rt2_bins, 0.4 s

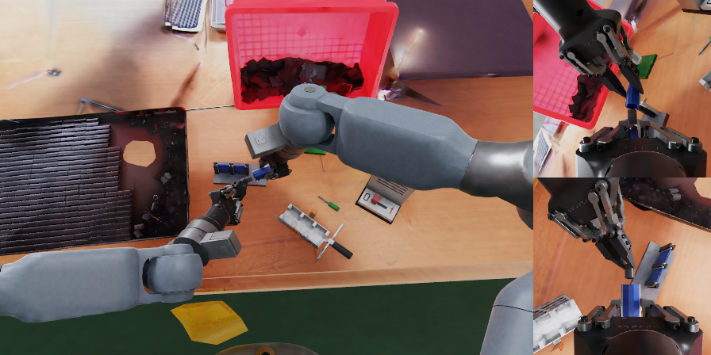R 539 -21 120, 13 23 -96, 92 33 20, 26. L 516 28 117, 79 -40 -47, -60 -33 -73, 12. Camera 155 0 901, 43 -3 -90, -5 -100 1

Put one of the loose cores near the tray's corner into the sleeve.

0 128 128 128 128 128 128 255 131 120 129 128 127 130 255
